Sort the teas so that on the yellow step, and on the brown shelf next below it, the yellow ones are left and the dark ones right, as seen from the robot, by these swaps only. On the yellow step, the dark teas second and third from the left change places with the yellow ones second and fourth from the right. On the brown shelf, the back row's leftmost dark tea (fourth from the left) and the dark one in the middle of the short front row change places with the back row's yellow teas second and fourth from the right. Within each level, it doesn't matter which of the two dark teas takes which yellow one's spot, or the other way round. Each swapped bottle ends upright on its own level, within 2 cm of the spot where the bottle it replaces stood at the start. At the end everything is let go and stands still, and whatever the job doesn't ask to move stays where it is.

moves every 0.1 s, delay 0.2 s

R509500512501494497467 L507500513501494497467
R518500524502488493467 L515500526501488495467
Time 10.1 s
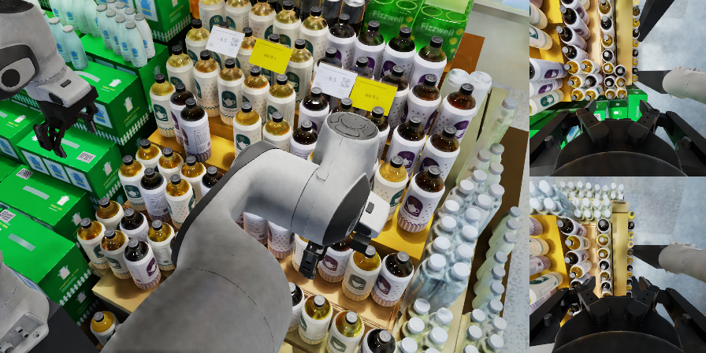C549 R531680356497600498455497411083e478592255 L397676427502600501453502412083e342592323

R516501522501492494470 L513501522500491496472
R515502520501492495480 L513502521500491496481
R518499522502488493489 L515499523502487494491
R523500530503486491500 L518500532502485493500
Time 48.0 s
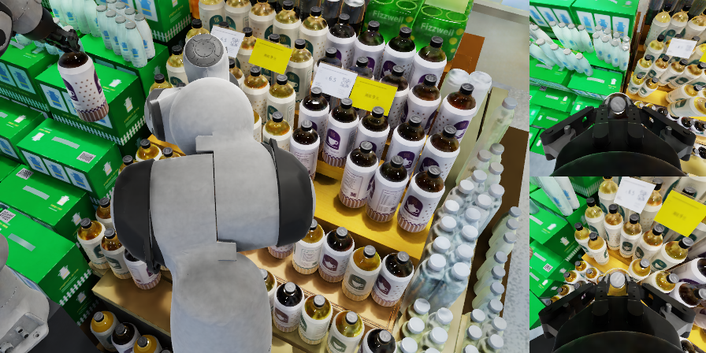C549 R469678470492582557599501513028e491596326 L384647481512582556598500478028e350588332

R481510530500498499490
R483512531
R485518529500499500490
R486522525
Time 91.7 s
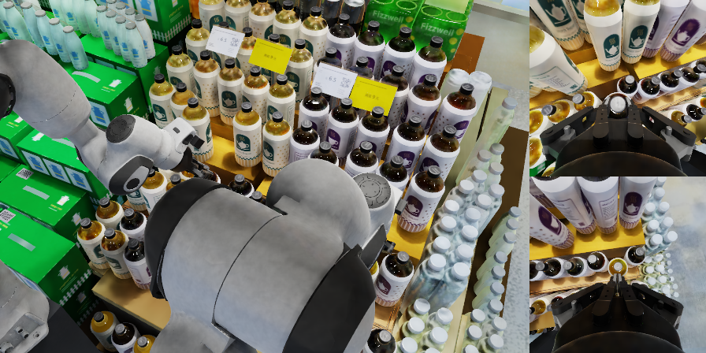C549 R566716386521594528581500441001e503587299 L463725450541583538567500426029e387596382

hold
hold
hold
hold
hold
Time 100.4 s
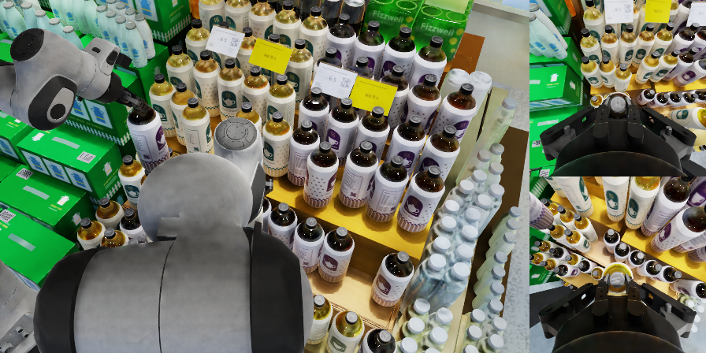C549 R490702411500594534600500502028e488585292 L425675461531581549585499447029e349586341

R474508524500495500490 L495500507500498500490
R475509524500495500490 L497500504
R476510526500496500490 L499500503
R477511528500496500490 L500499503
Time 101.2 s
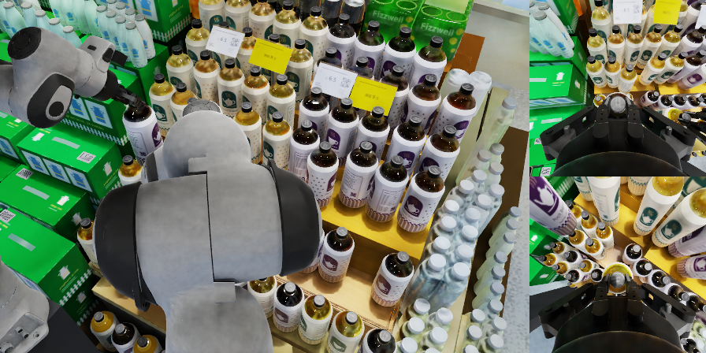C549 R468710431494594533599500517028e492592316 L422675464530581550586499449029e350586341

R487520529
R490521530
R492522529
R495524529
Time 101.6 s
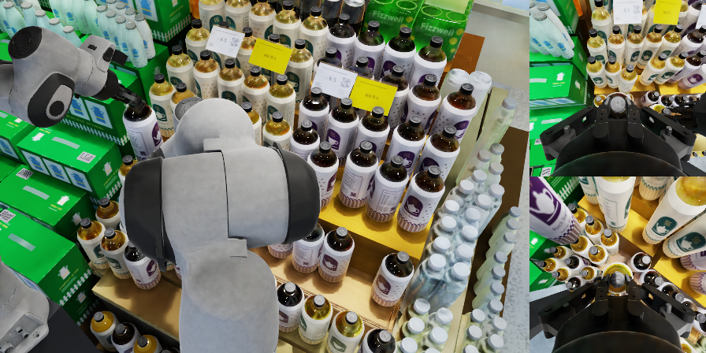C549 R463718442493594533598500518028e493598329 L422675464530581550586499449029e350586341

R498525528
R502526528
R503528527
R503527523500501500490
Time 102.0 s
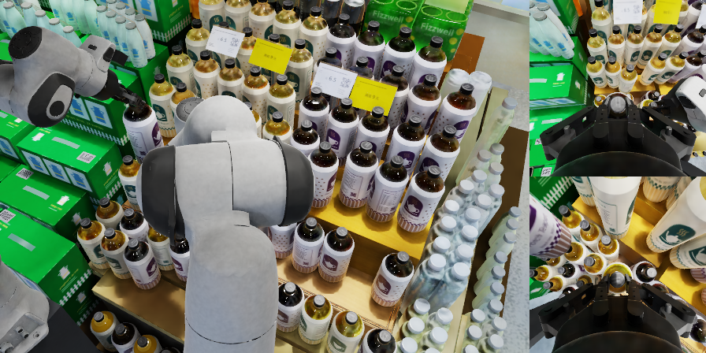C549 R462728453493594533598500518028e494607341 L422675464530581550586499449028e350586342

R504524518
R503519514500501499490
R501511509
R500510506
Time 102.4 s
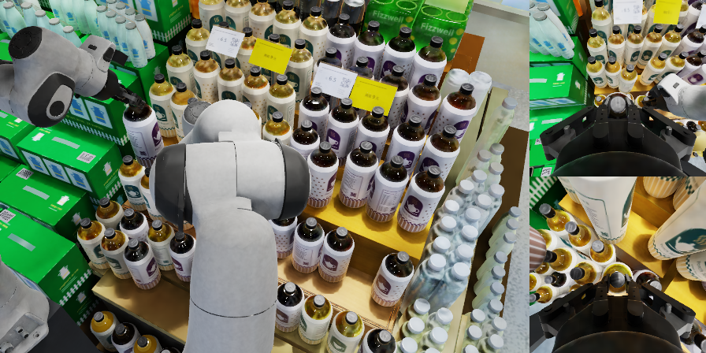C549 R464736460494594533598500517028e494614347 L422675464530581550586499449028e350586342

R501511504500501500490
R503510504
R502510504
R500508503
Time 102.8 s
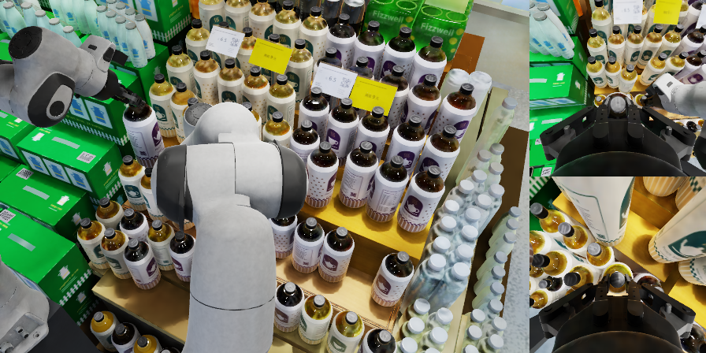C549 R464739462494594533599500516028e493618350 L422675464530581550586499449028e350586342

R500510503
R501511503
R501510503
R501509502
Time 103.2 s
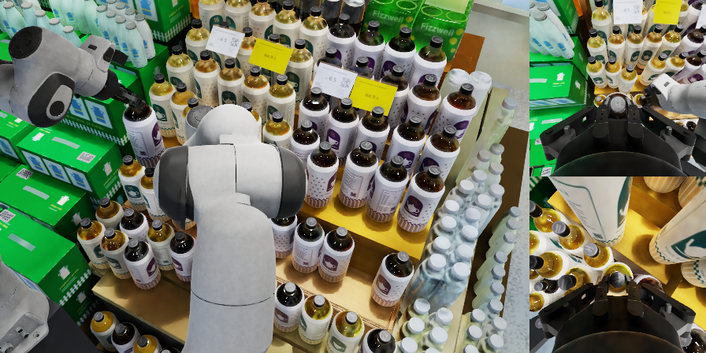C549 R464742463494594533599500516028e493620352 L422675464530581550586499449028e350586342

R500506501
R500504500
R500503500
R500503500
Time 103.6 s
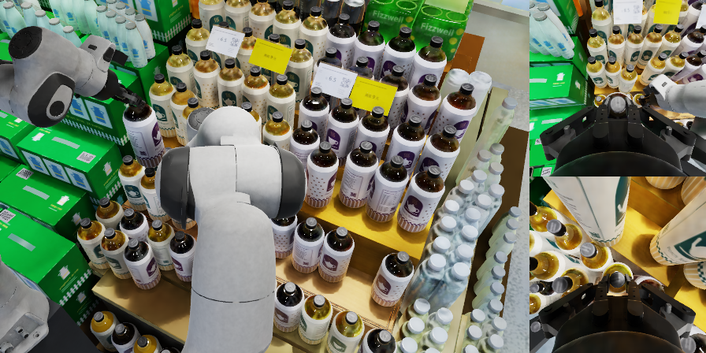C549 R465743463494594533599500516028e493621352 L422675464530581550586499449028e350586342

R500503500
R500503500
R500502500
R500502499
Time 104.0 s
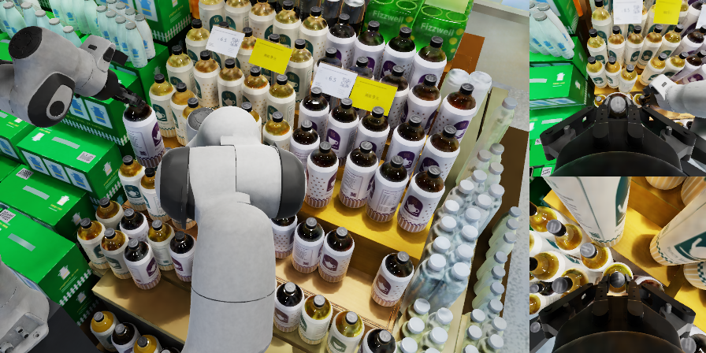C549 R465743464495594533599500516028e493621353 L422675464530581550586499449028e350586342

R500502499
R500502499
R500502499
R500502499
R500502499
R500502499500501500524
R500502499500501500524
R502494496500500500524
R503484494500500500516
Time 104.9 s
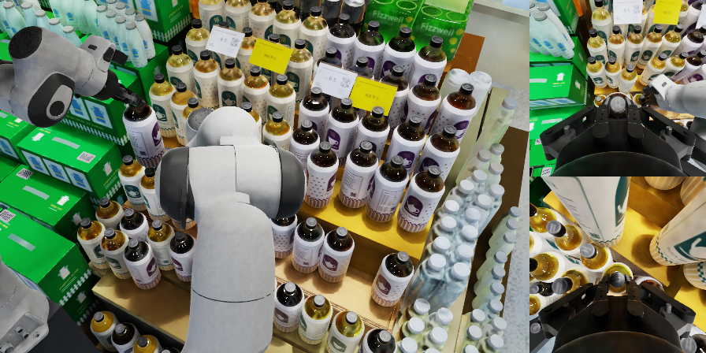C549 R465744464495594534599500515036e493620352 L422675464530581550586499449028e350586342

R509472487500501500507
R512469481
R511477482499502500500
R513479482 L502500499
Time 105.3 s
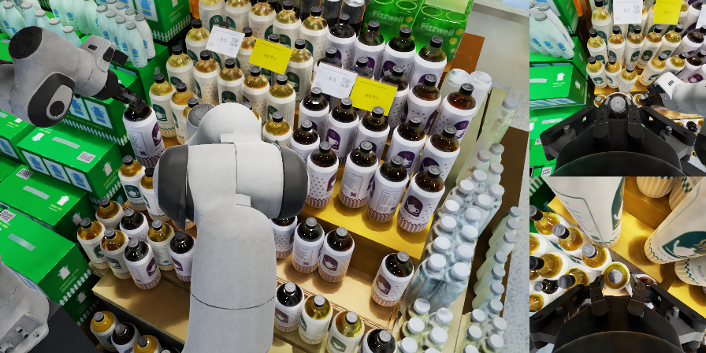C549 R468734460496594534599499514052e495614347 L422675464530581550586499449028e350586341

R514480480499502501500 L504501497500501500490
R519476475499503501500 L515503490500504500490
R521477474498503500500 L524506484500507500490
R519482474498503500500 L531507480500508500490
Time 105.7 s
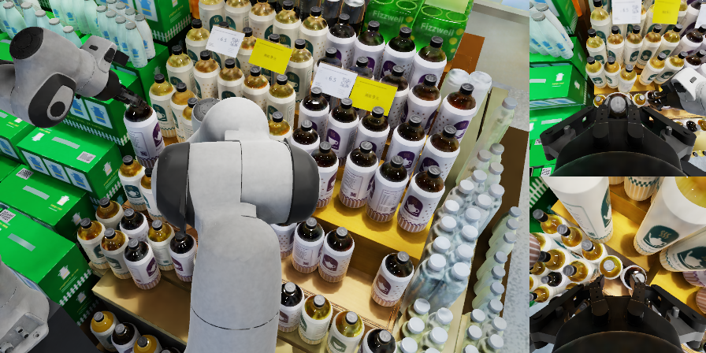C549 R474726453496594534599500511052e497607340 L424675463531581550585500448028e350586342

R520484474499503500500 L531508481500508499490
R523484473499503500500 L529507482500508499490
R522485473499504500500 L529507481499508500490
R522485473498504501500 L529507480499507500490
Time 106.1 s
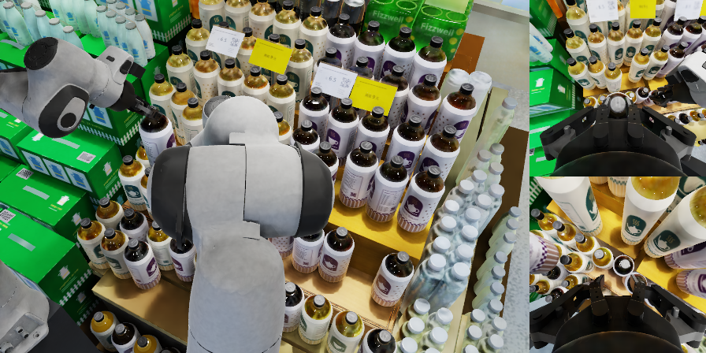C549 R484719443499594533600500505052e498598328 L438679454537581545577500437028e351586344

R522486473498504500500 L530506481500507500490
R523487472498504500500 L531507481500508499490
R522487473499504500500 L530508481500508500490
R522488472499504501500 L529507482499507500490
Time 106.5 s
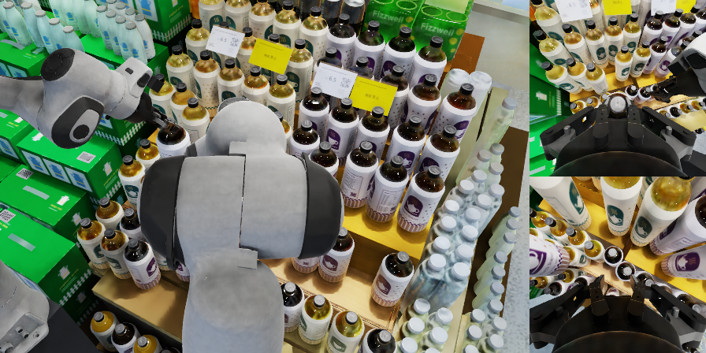C549 R494713433501595531600500499052e498592318 L451681445542581541570500429028e354585347

R523488473498504500500 L530506482500507500490
R522488472498505500500 L531507481500507499490
R522488473498505500500 L530508481500507499490
R523488472498505501500 L529508481499507500490
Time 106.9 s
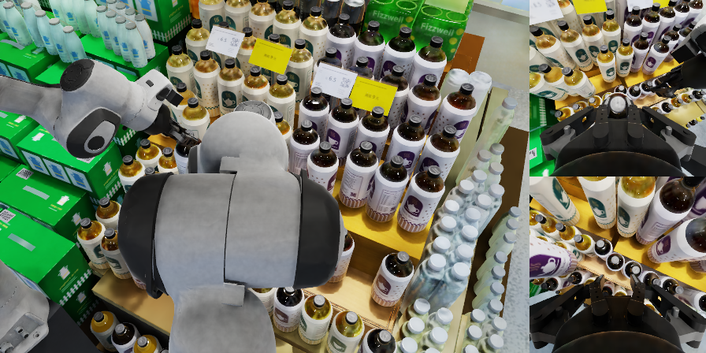C549 R503709425503595530600500493052e496589309 L462684438545581537563500423028e357585351

R524489472498505501500 L529507482499507500490
R523489474498505500500 L530507481500507500490
R523490472498506500500 L530508481500507500490
R522490472498506501500 L530508481500506500490
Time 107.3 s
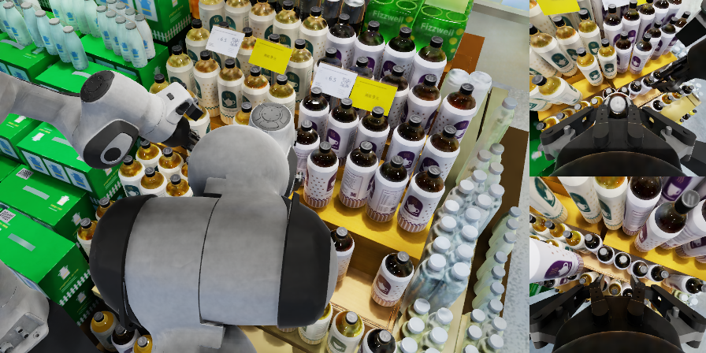C549 R514704413505596527599500484052e493586298 L475687429549581531554500416028e364585355

R523489473499506501500 L530506481500506500490
R523489473498506500500 L530506481500506500490
R523490473498506500500 L529507481499506500490
R522490473498507501500 L529507481500506500490
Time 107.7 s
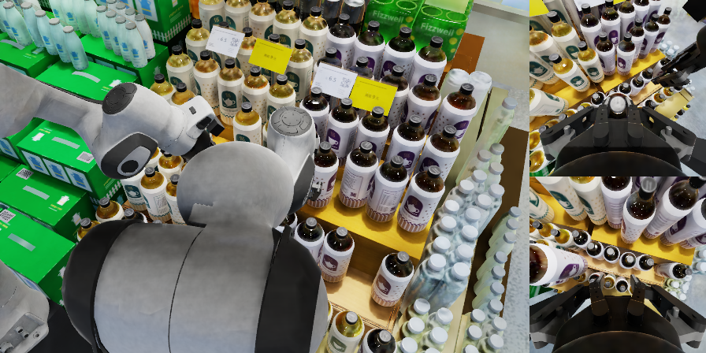C549 R524699404507597525597500475052e490585290 L488690421552581526546500411028e371586359

R523489473498507501500 L529507480500506500490
R522489472498507501500 L529507480500505500490
R522489473498507500500 L529507481500505500490
R523490472499507500500 L530507481500505500490
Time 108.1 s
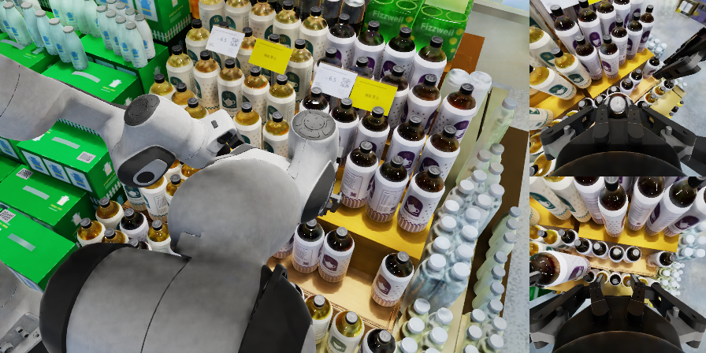C549 R533695395508597522594500466052e487585283 L498692414554581522539500408028e377588362

R523491473498508501500 L530506479500505500490
R522490473498508501500 L529506480500505501490
R522489474498508501500 L528506481500505501490
R522489474499508500500 L529506481500504501490
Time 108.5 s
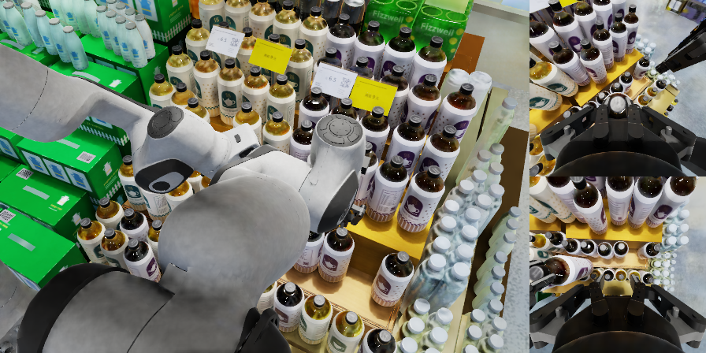C549 R545691384510598519589500454052e484586277 L512695404555582518531500405028e385591366

R522490472499508501500 L529507481500504500490
R522490473498508501500 L530507480500504500490
R522489474498509501500 L530507482500504500490
R522489474499509501500 L530507483500504501490
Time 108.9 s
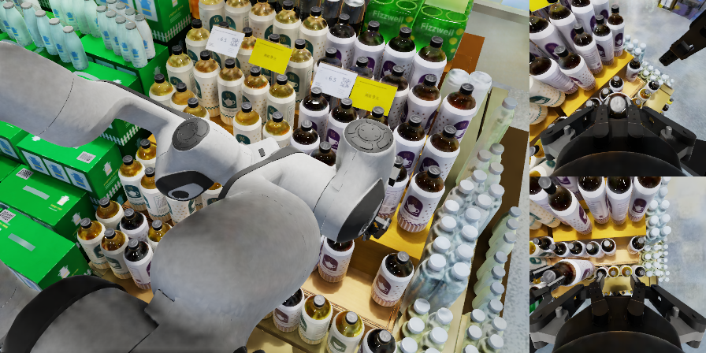C549 R555686374511598517582500443052e481587273 L524697396556581514525500403028e393595368

R521489474499508501500 L531507483500504501490
R521489473499508501500 L531508484500504501490
R522489475499509500500 L532509484500503500490
R522489474499509500500 L532511487500503501490
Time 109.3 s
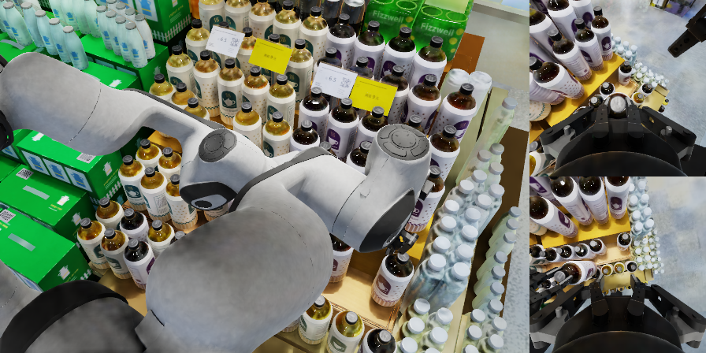C549 R564682365512598514575500434052e480587271 L535699390557582511520500402028e401600369

R521489474499509501500 L533512488
R521488474499509501500 L532512490500502501490
R519489478499507501500 L532515493
R515492481499506501500 L532519496501502500490
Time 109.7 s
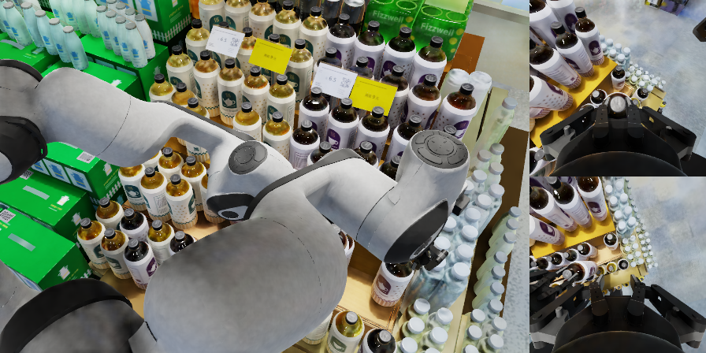C549 R574677355514598512566500425052e478588270 L548703385557582509516500401028e411608370

R513493483499506501500 L532521499
R512494486499505500500 L529524503
R509495489500504500500 L525525507
R506496491500503501500 L522527510
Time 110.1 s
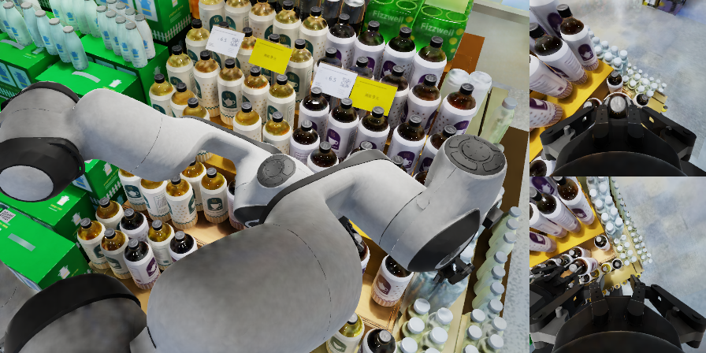C549 R581674348515598510559499419052e478587270 L560711384557582508515500401028e421619371

R506497490500503501500 L519530512500499501490
R506497491 L516531511
R505498493499502501500 L514532512500499501490
R502499495 L512533513500498500490
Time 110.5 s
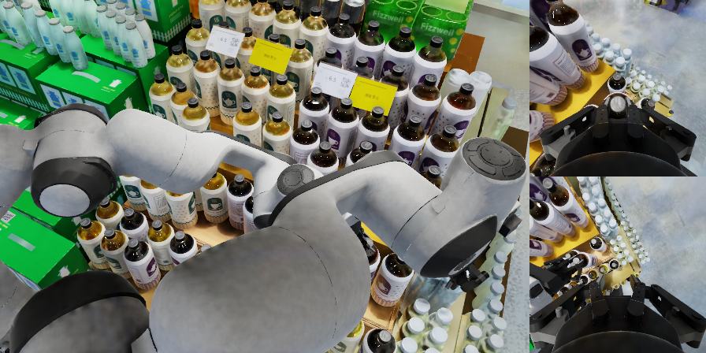C549 R584672345515598510555500417052e479587271 L568723389556582509516500401028e428631372

L510531511
R498500500 L508527509
R497501500 L507521506
R497501500 L504512504
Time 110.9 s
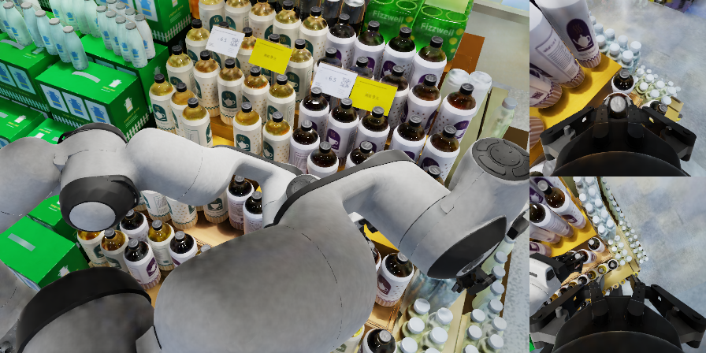C549 R585672344515599509554500416052e479587271 L572736394556582510518500402028e432643374

L502511502500499501490
L501511501
L501511501
L501511501
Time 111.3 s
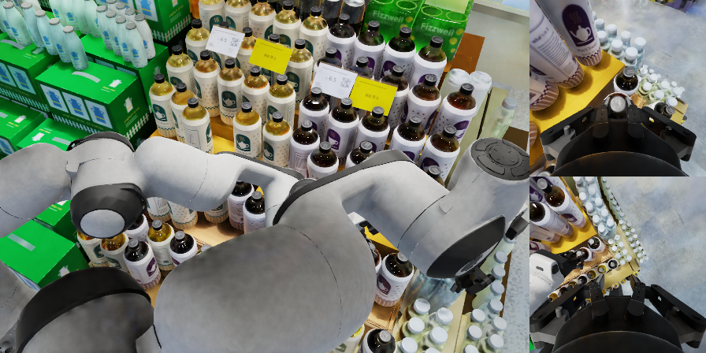C549 R585672344514599509554500416052e479587271 L573739396556582511519500402028e434648375

L501509501
L501509501
L501510501
L501510500
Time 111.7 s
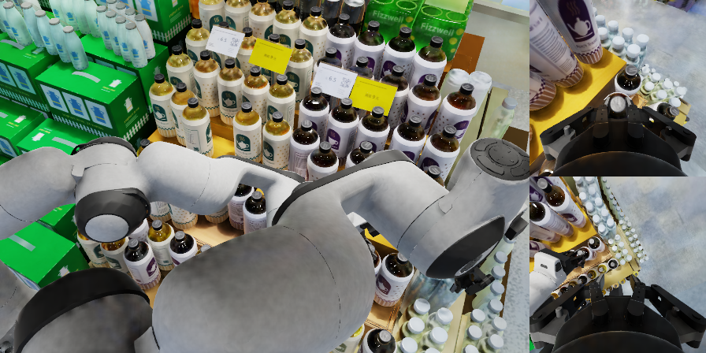C549 R585672344514599509554500416052e479587271 L574742397556582511520500402028e434651375

L501509500
L500506499
L499504498
L499505498
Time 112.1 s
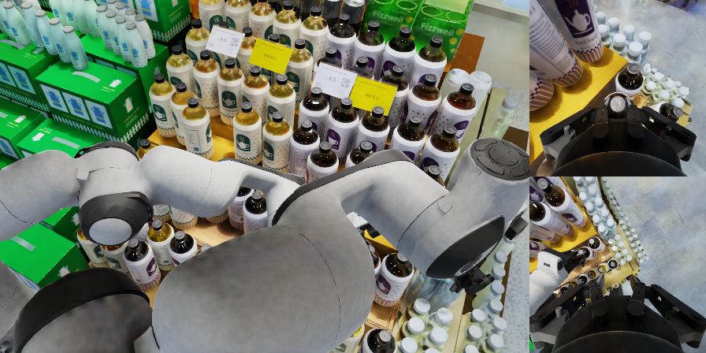C549 R584672344514599509554500416052e479587271 L574744398556582511520500402028e435653375

L499505498
L499504498
L499504498
L499504498
L499504498
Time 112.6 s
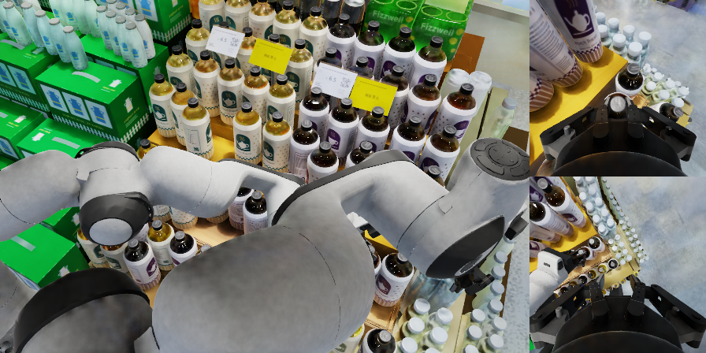C549 R584672344514599509554500416052e479587271 L574744398556582511519500402028e435653375

L499504499
L499504499
L498504499
L498504499500500500524
L498504499500500500524
L498501499500500500524
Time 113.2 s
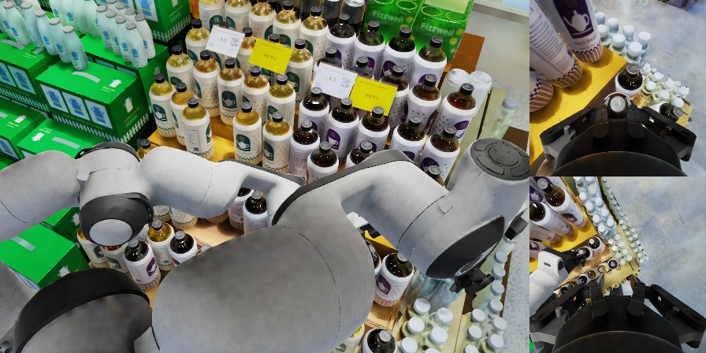C549 R584672344514599509554500416052e479587271 L574744397556582511519500402033e435653375

L498496501500499500515
L494481501500499501506
L490471499
L486457498
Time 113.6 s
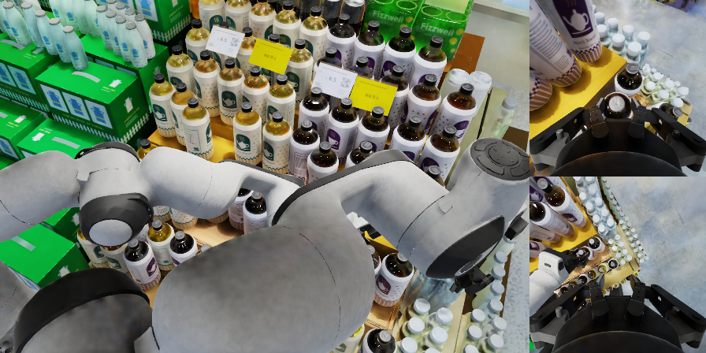C549 R584672344514599509554500416052e479587271 L574742397556582511520500402052e434649374

L483453499
L483456499
L485460498
L490472498
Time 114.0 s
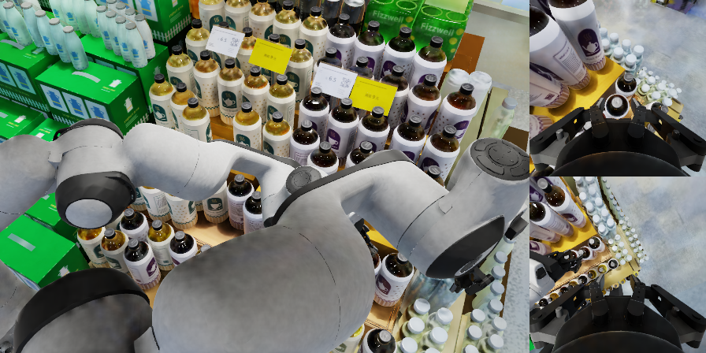C549 R584672344514599509554500416052e479587271 L569721396556582511520500402052e429634373

L493482499
L496494500
L497499500
L498501501
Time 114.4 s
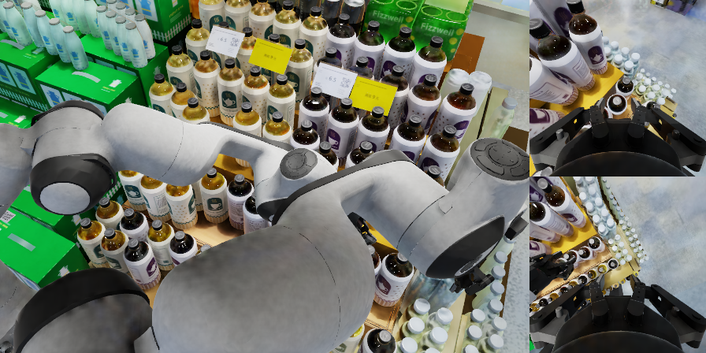C549 R584672344514599509554500416052e479587271 L567715395556582511520500402052e426627373

L498500501
hold
hold
hold
hold
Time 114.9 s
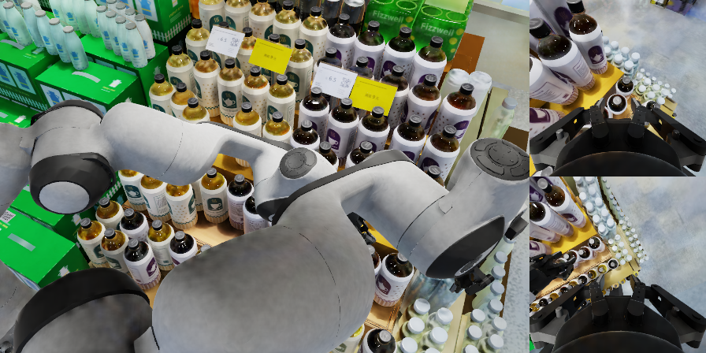C549 R584672344514599509554500416052e479587271 L566715396556582511520500402052e426627373

hold
hold
hold
hold
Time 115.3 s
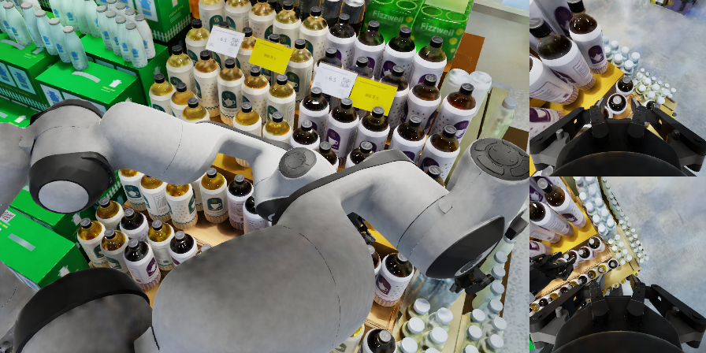C549 R584672344514599509554500416052e479587271 L566715396556582511520500402052e426627373

hold
hold
hold
hold
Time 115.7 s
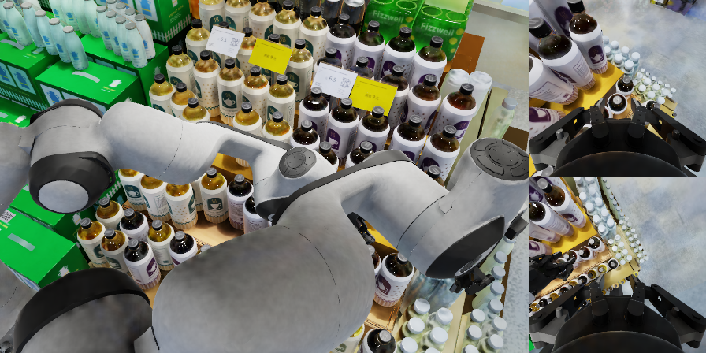C549 R584672344514599509554500416052e479587271 L566715396556582511520500402052e426626373

hold
hold
hold
hold
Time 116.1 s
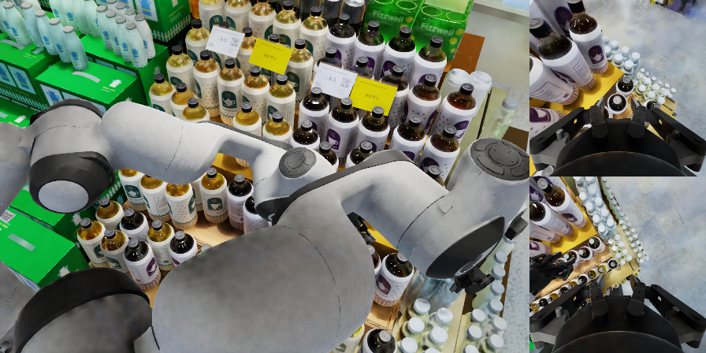C549 R584672344514599509554500416052e479587271 L566715396556582511520500402052e426626373

done
